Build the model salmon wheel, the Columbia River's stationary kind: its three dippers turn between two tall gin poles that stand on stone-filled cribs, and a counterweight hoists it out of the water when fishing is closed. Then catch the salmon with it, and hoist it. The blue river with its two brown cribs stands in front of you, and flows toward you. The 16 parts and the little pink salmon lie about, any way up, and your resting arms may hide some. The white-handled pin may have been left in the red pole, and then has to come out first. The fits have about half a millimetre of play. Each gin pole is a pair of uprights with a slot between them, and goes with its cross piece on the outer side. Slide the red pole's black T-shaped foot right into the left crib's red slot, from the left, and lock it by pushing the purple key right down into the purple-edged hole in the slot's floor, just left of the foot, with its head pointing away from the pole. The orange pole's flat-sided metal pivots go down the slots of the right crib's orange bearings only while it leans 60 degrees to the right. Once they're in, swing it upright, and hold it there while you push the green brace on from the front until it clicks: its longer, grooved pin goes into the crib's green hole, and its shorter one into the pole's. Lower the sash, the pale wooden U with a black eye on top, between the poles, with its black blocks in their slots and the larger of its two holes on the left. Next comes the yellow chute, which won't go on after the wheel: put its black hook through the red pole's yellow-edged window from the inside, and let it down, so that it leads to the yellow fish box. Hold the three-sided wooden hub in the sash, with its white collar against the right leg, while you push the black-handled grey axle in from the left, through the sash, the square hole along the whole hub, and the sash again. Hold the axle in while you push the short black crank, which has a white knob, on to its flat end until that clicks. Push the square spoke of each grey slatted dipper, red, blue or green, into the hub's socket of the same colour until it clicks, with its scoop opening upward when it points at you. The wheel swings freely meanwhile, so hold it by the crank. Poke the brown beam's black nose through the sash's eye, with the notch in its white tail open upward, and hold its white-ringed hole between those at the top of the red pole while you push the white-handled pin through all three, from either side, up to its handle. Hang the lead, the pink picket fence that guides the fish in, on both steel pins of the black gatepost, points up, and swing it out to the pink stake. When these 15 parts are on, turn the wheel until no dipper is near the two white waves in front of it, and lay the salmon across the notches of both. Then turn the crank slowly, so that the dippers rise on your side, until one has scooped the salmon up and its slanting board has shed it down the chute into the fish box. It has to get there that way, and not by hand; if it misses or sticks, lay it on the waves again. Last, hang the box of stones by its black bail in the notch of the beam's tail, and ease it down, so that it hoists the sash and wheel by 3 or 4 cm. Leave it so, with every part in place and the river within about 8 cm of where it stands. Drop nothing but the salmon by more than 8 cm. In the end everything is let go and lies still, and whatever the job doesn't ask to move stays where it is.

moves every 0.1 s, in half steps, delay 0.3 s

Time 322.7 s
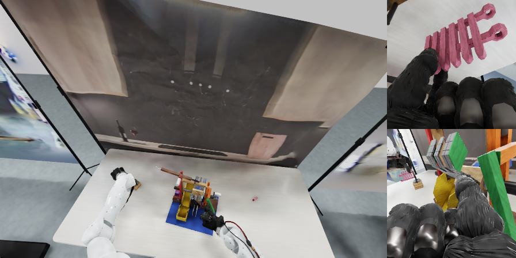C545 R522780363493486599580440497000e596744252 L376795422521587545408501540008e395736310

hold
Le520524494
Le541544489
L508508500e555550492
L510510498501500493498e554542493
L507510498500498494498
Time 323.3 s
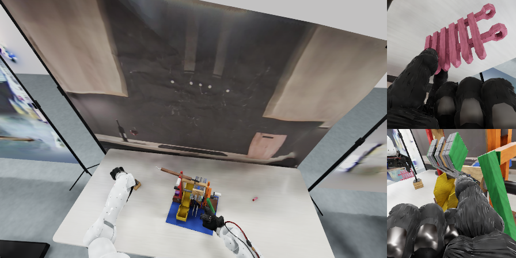C545 R522780363493486599580440497000e596744252 L375794422518587545409498541008e397738309

L506508497
hold
hold
hold
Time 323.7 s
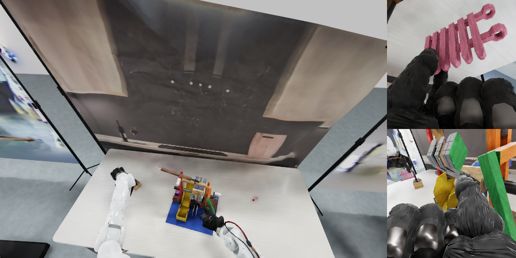C545 R522780363493486599580440497000e597744252 L376795422520587545409500541008e405745308

R513500495500496489540 L514482480501508499498
R527500492501490479540 L526466458501516499498
R532500492502490477538 L527464448501516501498
R531500491504490479516 L536476448500520503498
R529500489502490477507 L547482448499524501498
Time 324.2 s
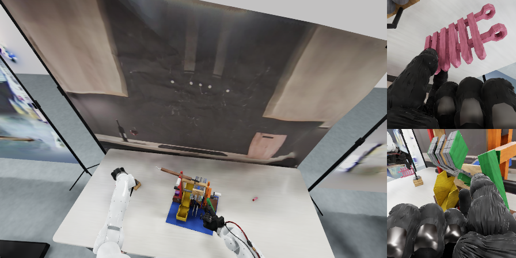C545 R524780362490486599577436499023e598742252 L378793420522587545410501544008e403746305

R531500491502490477500 L550486445499524501498
R518498495503494486500 L533490462500516500498
R520500494501494484500 L535492464500516500498
R524500492501490482500 L544488457500520500498
